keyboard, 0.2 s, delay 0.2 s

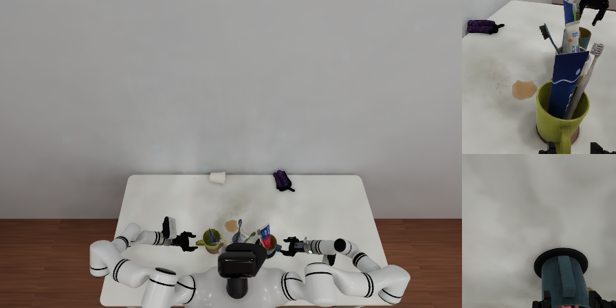R 269 1352 403, -57 79 25, -40 0 -92, 49. L -168 1361 425, 68 72 16, 22 1 -98, 49. Camera 1469, 1 82 57, 100 -1 0

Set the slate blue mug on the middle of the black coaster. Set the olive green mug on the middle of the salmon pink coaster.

R> d5 r12 s2 L> a6 r11 s1
